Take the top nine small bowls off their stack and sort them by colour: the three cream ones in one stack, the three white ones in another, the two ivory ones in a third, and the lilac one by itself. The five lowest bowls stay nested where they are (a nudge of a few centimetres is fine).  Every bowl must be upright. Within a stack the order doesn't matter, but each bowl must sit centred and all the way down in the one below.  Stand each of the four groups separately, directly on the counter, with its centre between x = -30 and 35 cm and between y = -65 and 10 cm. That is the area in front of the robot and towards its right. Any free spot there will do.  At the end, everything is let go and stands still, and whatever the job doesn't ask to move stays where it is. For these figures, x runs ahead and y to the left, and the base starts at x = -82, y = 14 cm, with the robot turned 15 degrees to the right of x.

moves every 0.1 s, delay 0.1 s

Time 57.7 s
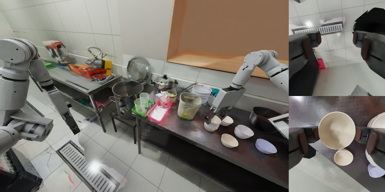C536 R630643370500600500597500523083e664568306 L390631347503600493576493435102e362588317 E500536

R499494500500500500505
R499488500
R498485500500500500505
R499487500500500500505
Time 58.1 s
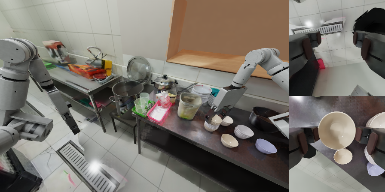C536 R630640371500600501597499523083e664566307 L390631347503600493576493435102e362588317 E500536

R500488499
R500487497
R500488497
R502490495
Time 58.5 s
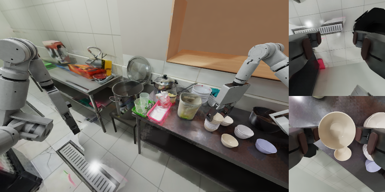C536 R630635370501600501597499523083e664564307 L390631347503600493576493435102e362588317 E500536

R504491492
R504491491
R504491491
R502494495
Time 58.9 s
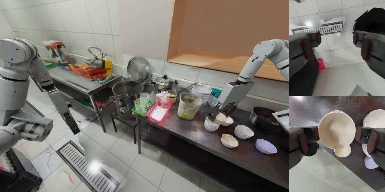C536 R631631366500600500597500523083e665562306 L390631347503600493576493435102e362588317 E500536

hold
hold
hold
R505501493e507502494
R516502476500501502500e522506477
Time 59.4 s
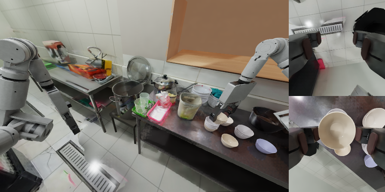C536 R631630365500600501597500523083e667562304 L390631346503600493576493435102e362588317 E500536

R528502457e536507459
R535501444e540504449
R533499443500500498500e535499450
R522500461e521497466
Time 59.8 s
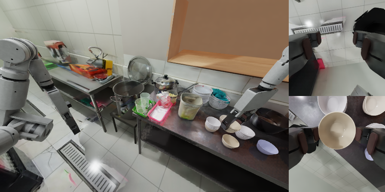C536 R642630346498600501597501522083e679564290 L390631347503600493575493435102e362588317 E500536

R509500485e507498487
R503500497
hold
hold
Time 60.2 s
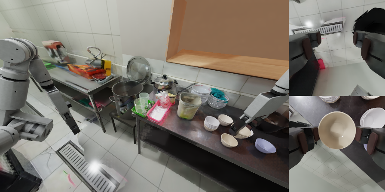C536 R647630339500600501598500522083e684564281 L390631346503600493576493435102e362588317 E500536

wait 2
R500516502e502504497
R501549503e508512484
R502572499e511514476
R502561492e509509480
R502526492e503502492
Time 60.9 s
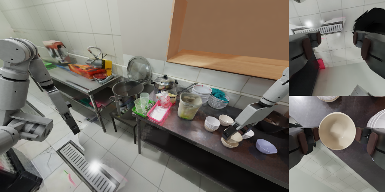C536 R646650341499600501598500522083e687568276 L390631347503600493576493435102e362588317 E500536

R502505497
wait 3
R498503501
R496507503
R497505502500500499522
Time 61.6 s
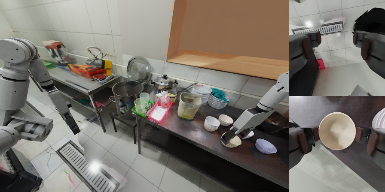C536 R646654340500600501597500522083e688568273 L390631347503600493575493435102e362588317 E500536

R498501500499499500522
R499500500500499500505
hold
hold
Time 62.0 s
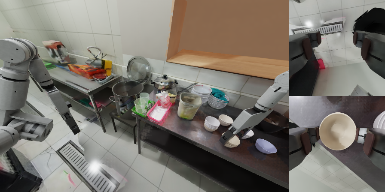C536 R645655340500600501597500523101e687569275 L390631347503600493576493435102e362588317 E500536

hold
R500494500
R500488499
R499486500
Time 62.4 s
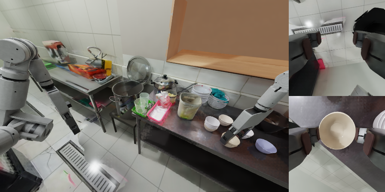C536 R646654340501600501597499523101e687569275 L390631347503600493576493435102e362588317 E500536

R499486501
R500486501
R499486501
R500491501
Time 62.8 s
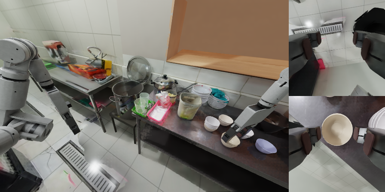C536 R646648340501600501597499523101e687567276 L390631347503600493576493435102e362588317 E500536

R500492501
R500488500
R499486500
R499486501
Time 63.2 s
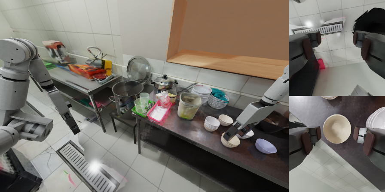C536 R646643340501600501597499523101e686566277 L390631347503600493576493435102e362588317 E500536

R500486501
R500487501
R500493501
R499498501
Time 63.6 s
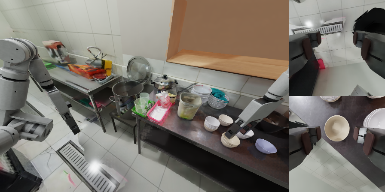C536 R646638340501600501597499523101e685564279 L390631347503600493576493435102e362588317 E500536

hold
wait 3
R500500504e499500502
R500499517501501501500e495501509
R499497532502502502500e490502518
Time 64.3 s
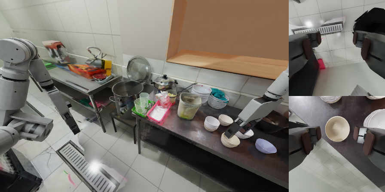C536 R645638342500600501597500522101e684564281 L390631347503600493575493435102e362588317 E500536

R498496543502502503500e485501526
R496496550502501503500e480498531
R495495554e475494536
R496494550e471490537
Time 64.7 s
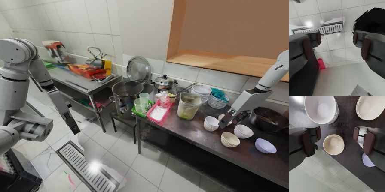C536 R645636360497600503598502520101e678564291 L390631347503600493576493435102e362588317 E500536

R494493546e469487535
R493493539499499500500e468483533
R493492532498498498500e468481529
R494492523498498498500e472482523
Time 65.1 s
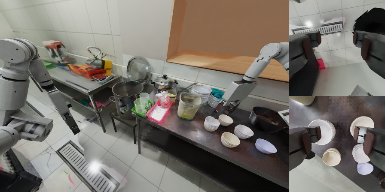C536 R644634379498600502598502521101e666559305 L390631347503600493576493435102e362588317 E500536

R494493516499499498500e479486516
R496497508e487492509
R499499503e495496504
hold
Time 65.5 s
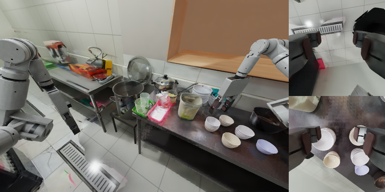C536 R641632385500600501597500523101e658554311 L390631346503600493576493435102e362588317 E500536

hold
hold
hold
hold
